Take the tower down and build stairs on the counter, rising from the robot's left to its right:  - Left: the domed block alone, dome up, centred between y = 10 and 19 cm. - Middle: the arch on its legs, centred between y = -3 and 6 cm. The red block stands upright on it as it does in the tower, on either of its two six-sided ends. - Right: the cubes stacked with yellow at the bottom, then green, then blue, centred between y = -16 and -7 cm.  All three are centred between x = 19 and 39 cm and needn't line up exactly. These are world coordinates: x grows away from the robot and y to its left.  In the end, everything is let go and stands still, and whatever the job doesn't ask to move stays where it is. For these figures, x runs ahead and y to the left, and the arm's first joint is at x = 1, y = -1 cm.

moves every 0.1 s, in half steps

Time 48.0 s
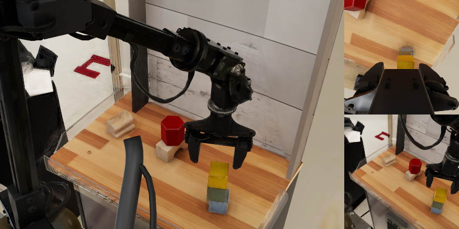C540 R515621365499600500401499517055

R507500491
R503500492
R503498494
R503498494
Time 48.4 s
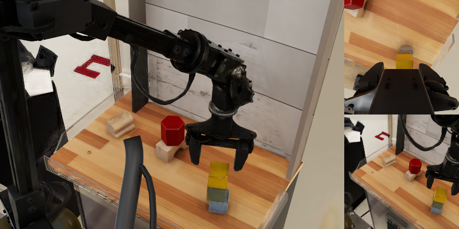C540 R515621364499600500401499517055

R502498496
R502498496
R502498496
hold
hold
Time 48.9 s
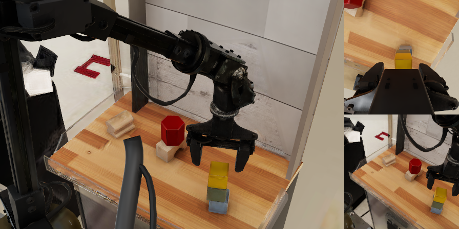C540 R515621364499600500402499518055

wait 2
R502516498
R502534496
R500540496500500500490
R498544496498500502490
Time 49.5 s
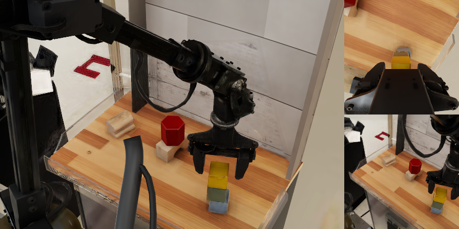C540 R516626363501600501401500517049

R498526498498500502495
R498514500500500504473
R500508500500500502473
R500506500500500500485
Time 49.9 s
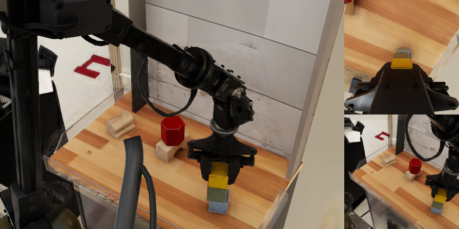C540 R516628363500600500401500516029

R500504500500500500491
R500478500500502500491
R500450500500502500491
R500462500
R504480502
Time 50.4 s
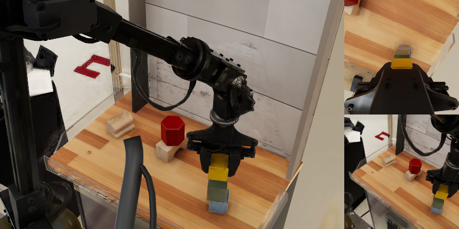C540 R516623363500600501401500516029

hold
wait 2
R505492513500504502490
R514484523500508502490
R524502545500508500490
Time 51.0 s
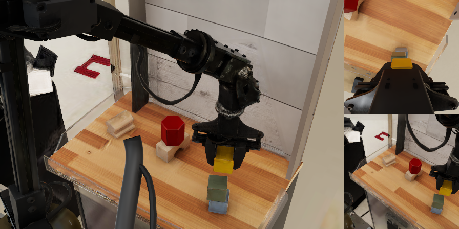C540 R519621365501600502402501520029

R528522557500508500490
R523530551
R517540548498502502490
R519550548500506502490
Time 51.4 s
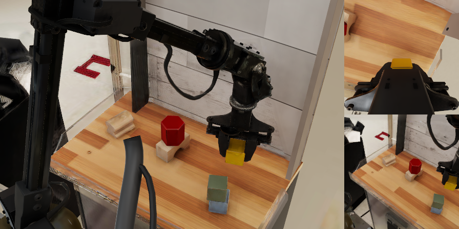C540 R524626374499600500403499525029

R516552542
R511550531500504500490
R506542523500506498490
R502538516
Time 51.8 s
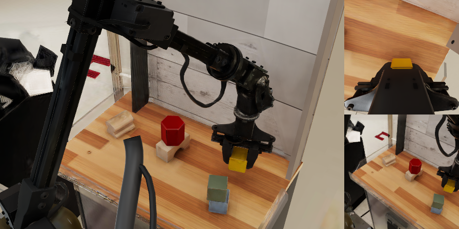C540 R526635378498600499404499528029

R503532514500502500490
R501520514
R501518510
R501516510502502498490
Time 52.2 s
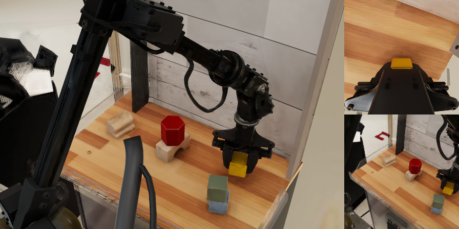C540 R527639379498600499404499529029

R499518508
R497520506500502498490
R497520506
R497520506500502500490
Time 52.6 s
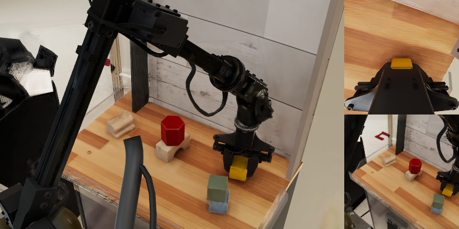C540 R527642379499600499405499530029

R497514508
R499508508
R497504508
R497504508
R497506506
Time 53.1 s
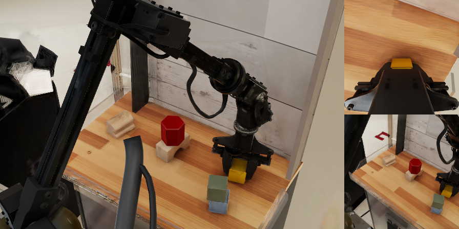C540 R527643379498600499405499530029

R499504508
R499502508
R498504504
hold
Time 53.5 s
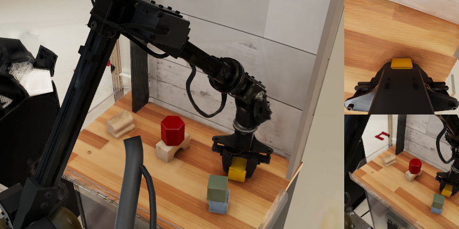C540 R527643379499600499405499530029

hold
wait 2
R500500500500500500518
R500498500500500500518
R500478500500500500522
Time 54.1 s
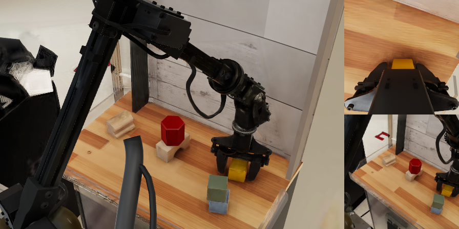C540 R526644380498600499405499530047

R502454500502500500512
R493440485502500498506
R489428473
R475430449500496498500
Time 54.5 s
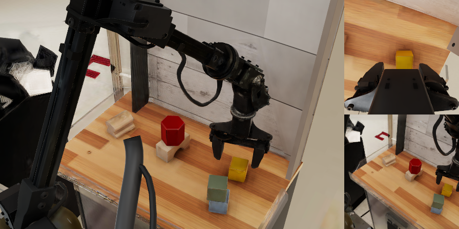C540 R525634378501600501404500529055

R465440432500494500500
R468458439500494502500
R481472452
R485482466498498500500
